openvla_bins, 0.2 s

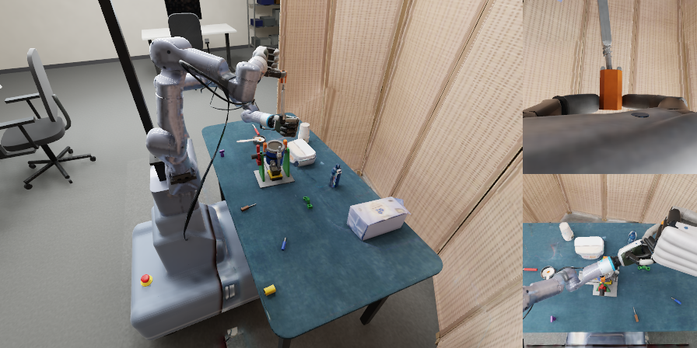R 76 -344 843, 81 27 52, -31 -56 77, 20, tips -7 110 106, -24 131 133, -28 82 82, -48 88 81, -64 89 70. L 79 -207 928, -38 4 -92, 90 24 -36, 23, tips -17 108 104, -2 130 135, 8 89 66, 27 85 67, 45 85 61. Camera 873, -1 -76 -65

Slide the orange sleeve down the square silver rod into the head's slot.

127 131 130 128 130 129 0 128 128 128 128 128 128 128 128 128 128 128 128 128 128 128 128 128 128 128 127 127 0 128 128 128 128 128 128 128 128 128 128 128 128 128 128 128
